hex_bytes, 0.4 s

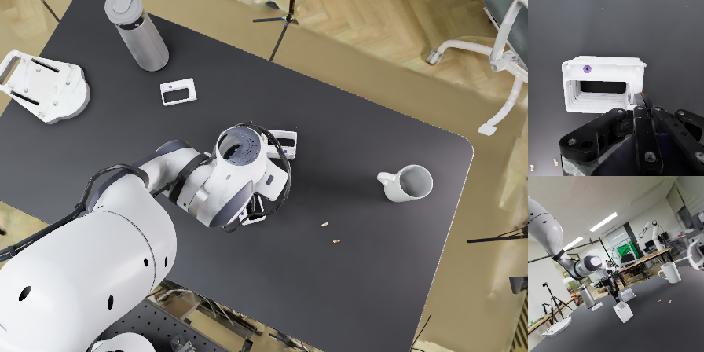R -39 884 157, 0 100 -1, -27 1 96, 4. Camera 964, 0 98 20, 100 0 0

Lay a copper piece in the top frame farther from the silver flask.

8047FB802800800800FFF
